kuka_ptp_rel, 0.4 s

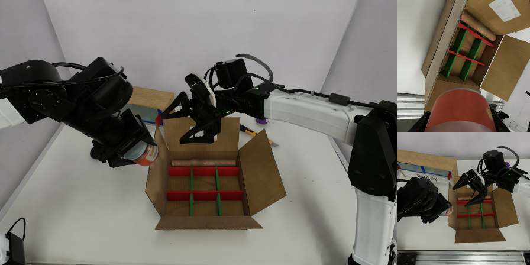R joints 42 112 98 -14 -79 -30, 231 37 321, -54 83 -9, -84 -55 -3, 87. L joints -57 83 91 -66 -1 -87, 193 108 279, 31 -43 -85, 42 -74 53, 59. Camera -183 -18 678, 74 0 -67, 2 -100 2

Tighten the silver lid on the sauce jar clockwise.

R: PTP_REL {A1 -0.02, A2 0.03, A3 0.12, A4 -0.07, A5 0.00, A6 0.04}
R: GRIP(88.1)
L: PTP_REL {A1 -1.09, A2 0.51, A3 1.09, A4 0.85, A5 -0.55, A6 -1.04}
L: GRIP(18.5)
